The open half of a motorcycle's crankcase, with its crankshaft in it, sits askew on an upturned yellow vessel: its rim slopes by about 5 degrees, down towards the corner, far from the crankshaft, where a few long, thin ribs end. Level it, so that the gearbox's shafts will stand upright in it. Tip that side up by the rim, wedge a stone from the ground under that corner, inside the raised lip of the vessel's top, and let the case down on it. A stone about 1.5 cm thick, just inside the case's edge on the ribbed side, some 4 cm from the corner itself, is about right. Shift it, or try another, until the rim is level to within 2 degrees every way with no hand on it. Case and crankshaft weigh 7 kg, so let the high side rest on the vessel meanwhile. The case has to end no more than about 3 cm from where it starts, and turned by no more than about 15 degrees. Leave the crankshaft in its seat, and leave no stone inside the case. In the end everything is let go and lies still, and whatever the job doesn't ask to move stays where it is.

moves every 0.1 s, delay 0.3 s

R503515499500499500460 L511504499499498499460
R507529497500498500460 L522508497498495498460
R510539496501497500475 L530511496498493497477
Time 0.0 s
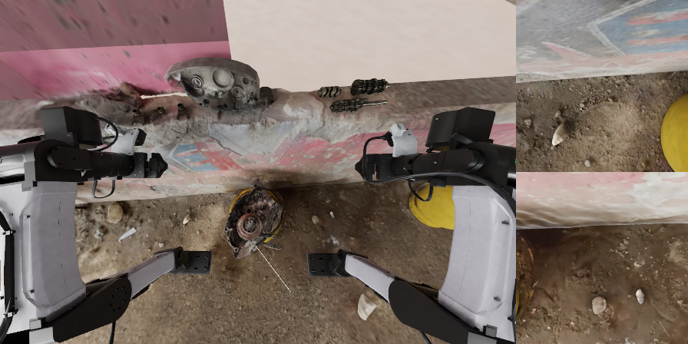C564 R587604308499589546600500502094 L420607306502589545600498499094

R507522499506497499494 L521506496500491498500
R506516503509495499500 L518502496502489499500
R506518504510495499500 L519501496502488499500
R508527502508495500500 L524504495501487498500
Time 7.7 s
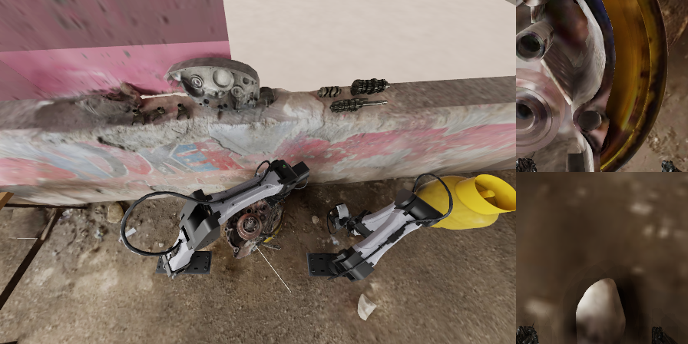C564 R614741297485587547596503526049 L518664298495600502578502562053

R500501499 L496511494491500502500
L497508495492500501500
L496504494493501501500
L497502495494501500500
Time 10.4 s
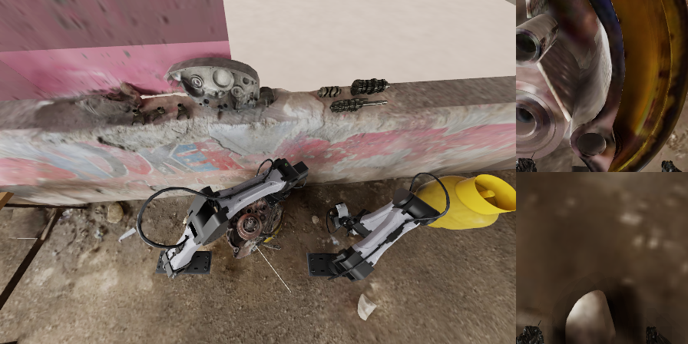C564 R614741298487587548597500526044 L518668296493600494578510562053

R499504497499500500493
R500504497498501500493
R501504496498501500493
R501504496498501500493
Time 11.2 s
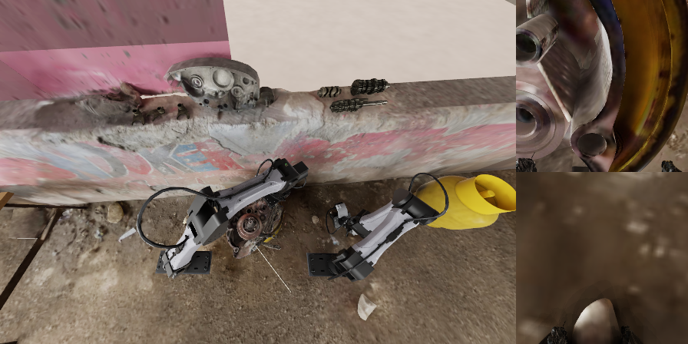C564 R613741298486585550596500526023 L518668296493600494578510562053

R501503495497501499493
R502503496497501499495
R503503496497501499506
R502503496497501499500
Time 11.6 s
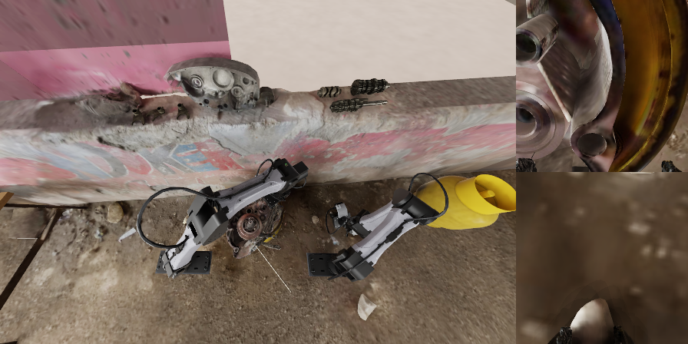C564 R613741298486585550596501526019 L518668296493600494578510562053

R502503496
R501503496
R502503496
R501503496
R501503496
R501503495497501499500
R501503495497501499500
R501503496
R502503496
R502503496
R502503496
R502503496
R496489496498499499500
R490476495498498500500
R485462494498496500500 L500500500
R487463499501496501500
R488459510506493501500 L500501501500500500460
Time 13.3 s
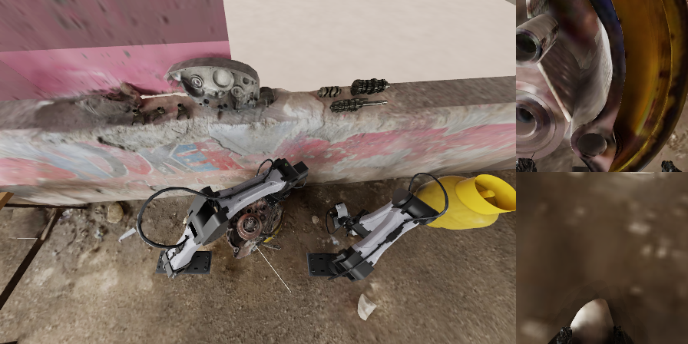C564 R613741298486586549596500526019 L518668296493600494578510562053

R484459513508490501500 L500500501501500500460
R474453509508487502500 L501500501501500500467
R478460509508488503500 L501500501500500500487
R476461510509488504500 L500500499500501500495
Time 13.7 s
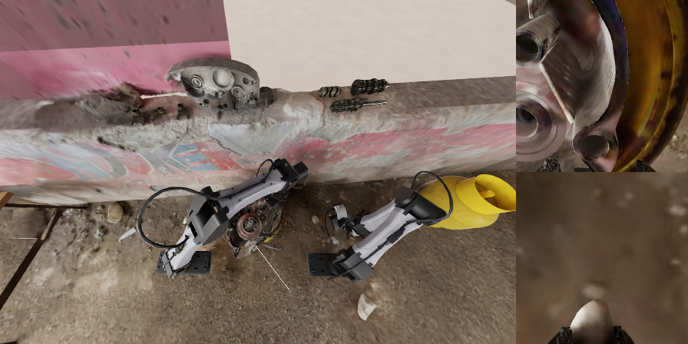C564 R607733293485589544596502529019 L518668296492599493578510562013

R472460510509487505500 L500499499500502500495
R463454509510484506500 L500499499500502500495
R469461510510487506500
R469462510510488506500
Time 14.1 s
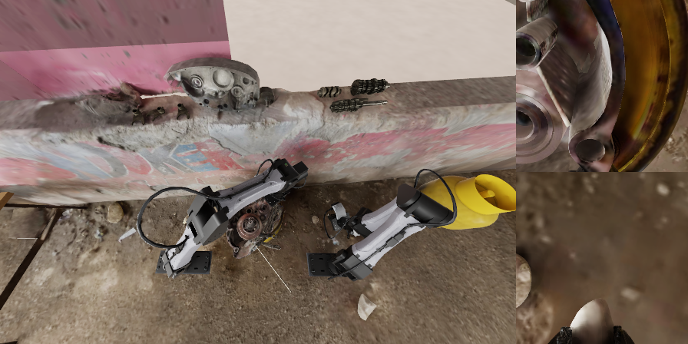C564 R601725292481589542592502539019 L518668297493600494577509563006

R466462507509487507500
R459456507509485507500
R468463508509488507500
R466464506508488508500
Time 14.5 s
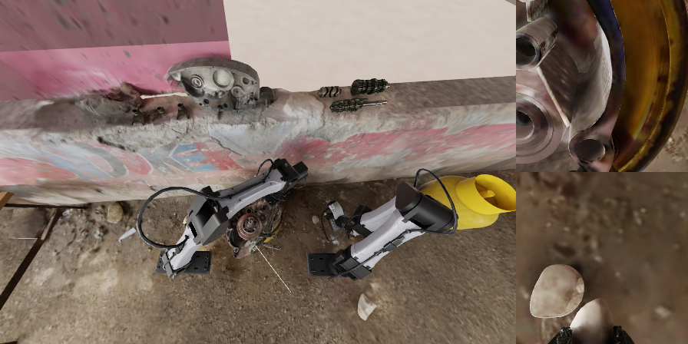C564 R593717292476588541588502548019 L518668297493600494577509563006

R462464502507488509500
R456458503508486509500
R464465504508489509500
R464466501506490510500
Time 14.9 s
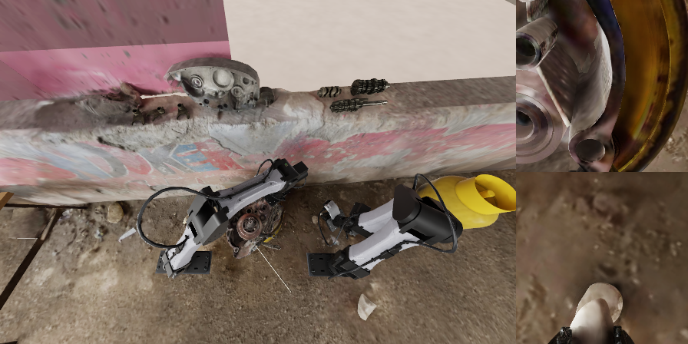C564 R584708291469587539581502559019 L518668297493600494577509563006

R461466497504490510500
R454460496505488510500
R463466498505491510500
R462469494503492511500 L499497500
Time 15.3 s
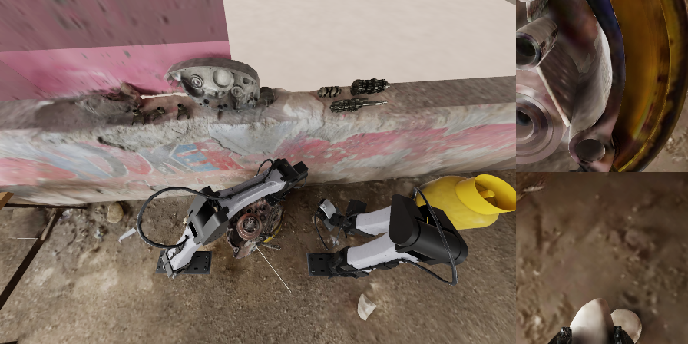C564 R575701290464585538573500569019 L518668297493600494577509563006

R459469490501491512500 L499494500501501499495
R453464490503488511500 L498491499502501499495
R464469493503491511500 L498491499
R464472488502492511500 L497488499502500498495
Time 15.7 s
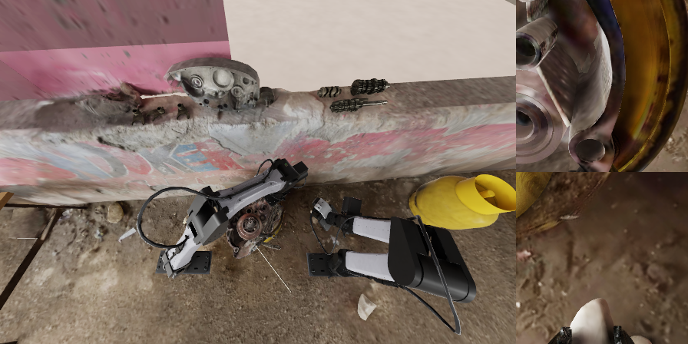C564 R565693289458584536565500576019 L518668297493600494577509563006

R461472485501491511500 L496485500503500498495
R453467484503488510500 L496483500504499497495
R464473488502492510500 L496482500503499498495
R466477485501493509500 L494481500504499498495
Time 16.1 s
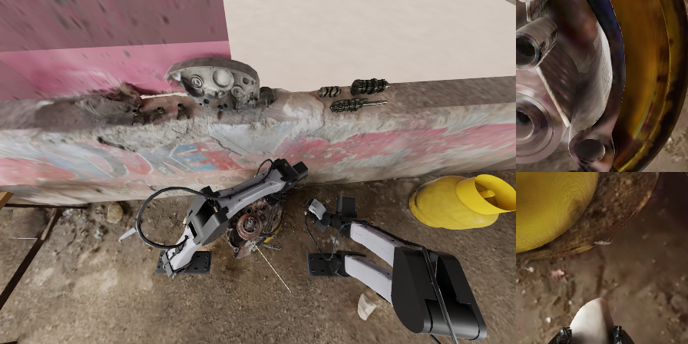C564 R556686286452582532556500583019 L518668297493600495577509563006

R465478483501492508500 L493479501504498498495
R457474480503489508500 L492477501505497497495
R468478486502493508500 L492477501504497498495
R470480486501494507500 L491476501505496498495
